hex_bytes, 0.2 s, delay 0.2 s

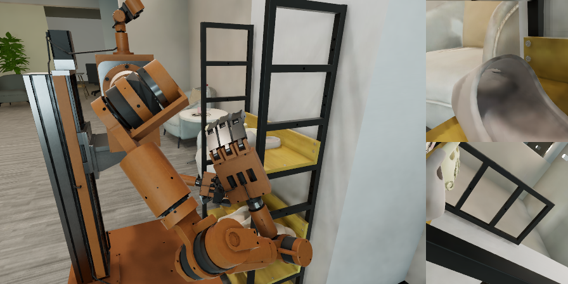R 49 300 707, 13 24 96, -44 88 -16, 95, tips -132 -38 142, -201 -146 123, -179 -177 120, -151 -202 108. L 26 714 1180, -19 35 92, 80 -48 35, 107, tips -134 43 140, -200 165 115, -176 196 114, -146 218 103. Camera 1230, 0 34 94, 100 0 0

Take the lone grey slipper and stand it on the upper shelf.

6C49339CD82483379F2C38008008008008008008008008008008008007FC80B81380080080092B80983E7DA7E08107BD9306D27EC91A6D47EC
